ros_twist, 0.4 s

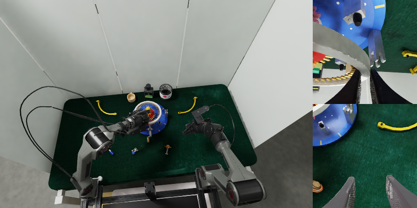R 249 -251 184, 52 21 -83, 39 -92 0, 37. L 375 59 114, 53 21 -82, -32 95 4, 10. Camera -141 -42 1051, 53 -3 -85, -8 -100 -1

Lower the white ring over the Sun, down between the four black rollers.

right_twist: {linear: {x: 0.000, y: 0.000, z: 0.000}, angular: {x: 0.00, y: 0.00, z: 0.00}}
right_gripper: {position: 0.037}
left_twist: {linear: {x: 0.001, y: -0.002, z: -0.028}, angular: {x: -0.02, y: 0.01, z: -0.01}}
left_gripper: {position: 0.000}
